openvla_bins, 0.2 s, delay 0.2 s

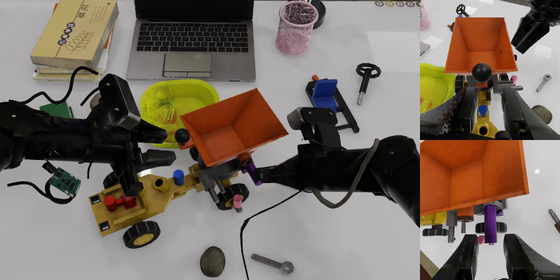R 99 53 686, -60 9 80, 80 -2 60, 25. L -73 11 640, 78 8 62, 34 78 -53, 24. Camera 726, 0 -56 -83

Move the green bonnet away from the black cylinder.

127 128 129 128 128 128 69 128 128 128 128 128 128 66
